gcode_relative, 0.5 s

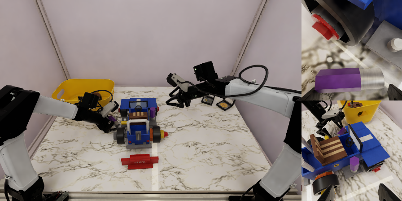R 365 -94 211, 28 79 -54, 94 -33 0, 56. L 383 211 21, 42 -47 -78, -75 -67 1, 93. Camera -161 -1 647, 76 0 -65, 0 -100 1

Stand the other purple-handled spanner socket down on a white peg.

T1 G91 G1 X0.0 Y0.0 Z0.0 A0.0 B0.0 C0.0 S56.0
T2 G91 G1 X4.8 Y-4.8 Z-8.1 A-0.1 B0.1 C-0.1 S93.9
